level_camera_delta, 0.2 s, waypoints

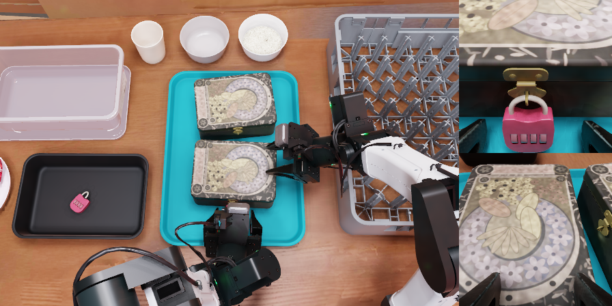R 73 825 300, -85 53 6, 7 0 100, 50. L -6 886 199, 6 49 87, 100 0 -7, 67. Camera 911, -2 93 36, 100 2 0

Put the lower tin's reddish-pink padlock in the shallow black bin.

R511528497496503489499 L497502501500499499499
